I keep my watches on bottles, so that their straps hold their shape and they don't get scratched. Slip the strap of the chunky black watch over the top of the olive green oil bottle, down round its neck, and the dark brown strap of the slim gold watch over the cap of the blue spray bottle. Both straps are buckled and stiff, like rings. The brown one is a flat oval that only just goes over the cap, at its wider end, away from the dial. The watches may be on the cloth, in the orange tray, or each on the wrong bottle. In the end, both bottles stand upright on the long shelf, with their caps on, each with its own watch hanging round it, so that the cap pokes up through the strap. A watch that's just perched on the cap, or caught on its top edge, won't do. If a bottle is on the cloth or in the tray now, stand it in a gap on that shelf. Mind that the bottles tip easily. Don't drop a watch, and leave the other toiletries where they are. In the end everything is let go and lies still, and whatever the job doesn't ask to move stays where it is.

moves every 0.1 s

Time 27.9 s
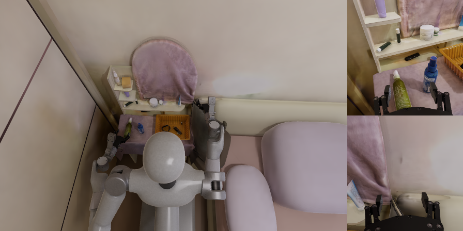C562 R555771425491529595600499510071e560796295 L415803378529528592595502470071e406773239

L509510503
L517520506
L530534510500500498494
L539543513501500498495
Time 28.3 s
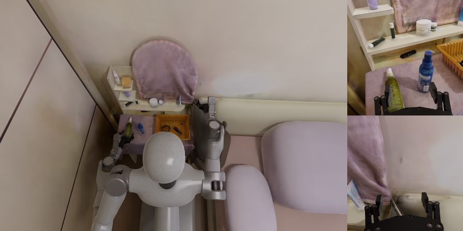C562 R555771425491529595600499510071e560796295 L421810380528528592595502470069e408777242

L540543512501500498495
L536538511
L524526508500499498500
L516516506
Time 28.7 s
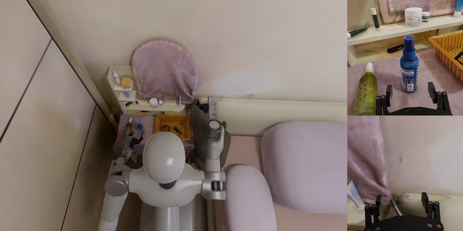C562 R555771425491529595600499510071e560796295 L435826384528526592596500471065e414784248

L506506504
L502502502
hold
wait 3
L502502509
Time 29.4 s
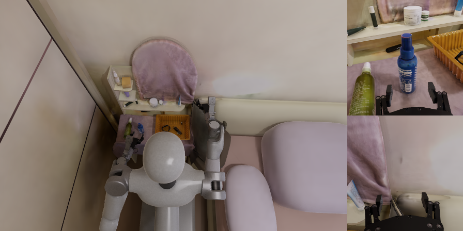C562 R555771425491529595600499510071e560796295 L436827385528526592596500471065e415785249

L504505517
L507506524
L509507528
L508505525
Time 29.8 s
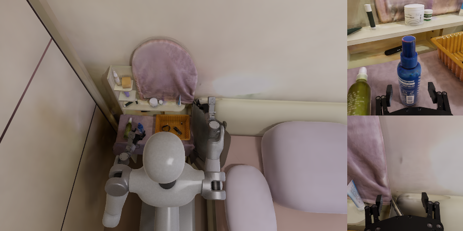C562 R555771425491529595600499510071e560796295 L439830394528526592596500471065e417790257

L506504520
L503503511
L502501505
L501501501500501500460
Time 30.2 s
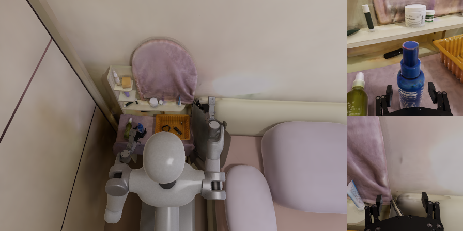C562 R555771425491529595600499510071e560796295 L440831398528526592596500471059e417792261

L501501501500501500460
L500500500500500500460
L500500500500500500461
L501500500500500500461
